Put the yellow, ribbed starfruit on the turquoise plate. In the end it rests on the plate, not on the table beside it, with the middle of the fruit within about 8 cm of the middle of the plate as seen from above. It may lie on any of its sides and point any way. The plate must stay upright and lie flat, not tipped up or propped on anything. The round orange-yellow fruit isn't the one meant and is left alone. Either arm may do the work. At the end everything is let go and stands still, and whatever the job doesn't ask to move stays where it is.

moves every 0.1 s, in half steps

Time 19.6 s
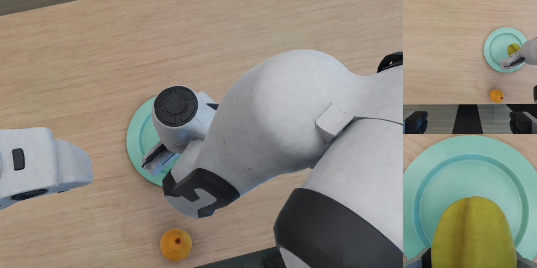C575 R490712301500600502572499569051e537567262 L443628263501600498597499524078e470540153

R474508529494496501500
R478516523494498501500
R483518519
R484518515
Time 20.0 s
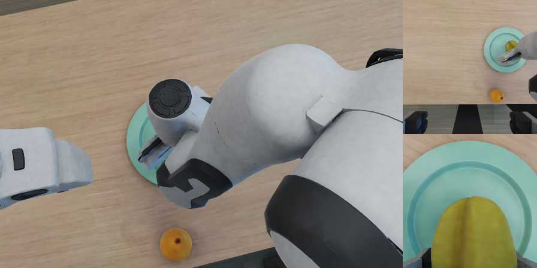C575 R487714305500600502572499569051e536571264 L443628263501600498597499524078e470540153

R484516515
R486512515
R486510515
R486508515
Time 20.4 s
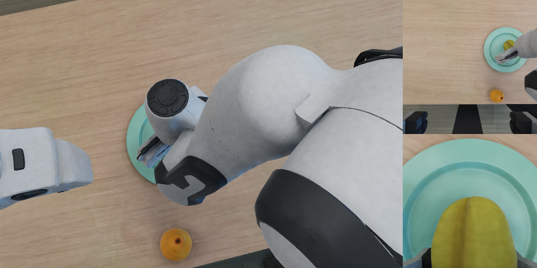C575 R486718306500600501572499569051e535574266 L443628263501600498597499524078e470540153

R488506514
R491502512
R492498508
R494494507
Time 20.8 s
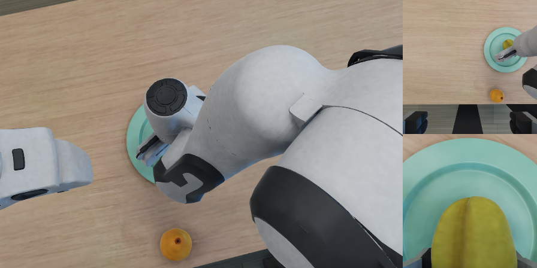C575 R486719307500600501572499569051e535576267 L443628263501600498597499524078e470540153

R495492505
R495490505
R495490505
R495490505
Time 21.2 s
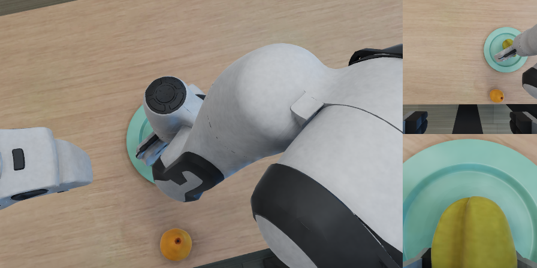C575 R485719307500600501572499570051e535576267 L443628263501600498597499524078e470540153

R495492503
R498494500
R499496498
R501496496
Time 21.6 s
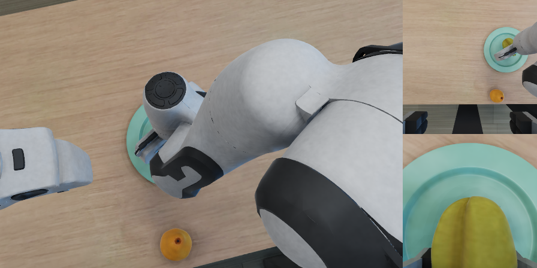C575 R485719308500600499572501570051e536576268 L443628263501600498597499524078e470540153

R501496496
R500496498
R502496499
R502496499
R502496499
R502496499
R502496499
R502498499
R503498497
R503500497
R503500497
R503514497
